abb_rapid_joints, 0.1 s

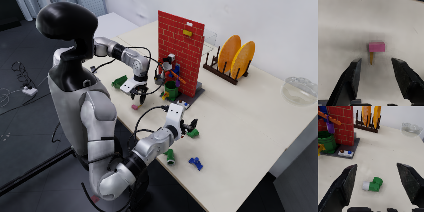R joints 25 -45 -20 -39 40 21 7, 270 -222 121, 94 22 -25, 26 -95 15, 60. L joints -86 38 -84 7 -4 -20 -77, 221 38 42, -23 -5 -97, -19 98 -1, 46. Camera -118 -534 683, 44 54 -72, 77 -64 0
T_ROB_R: MoveAbsJ [24.8,-44.9,-20.0,-38.9,39.9,21.2,6.9], vmax, fine, tool0;
T_ROB_R: g_MoveTo 60.1;
T_ROB_L: MoveAbsJ [-85.8,38.2,-84.3,6.6,-4.2,-20.3,-77.3], vmax, fine, tool0;
T_ROB_L: g_MoveTo 45.7;

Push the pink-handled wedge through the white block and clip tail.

T_ROB_R: g_MoveTo 59.9;
T_ROB_L: MoveAbsJ [-83.9,38.0,-87.2,2.2,1.1,-14.3,-72.5], vmax, fine, tool0;
T_ROB_L: g_MoveTo 45.4;
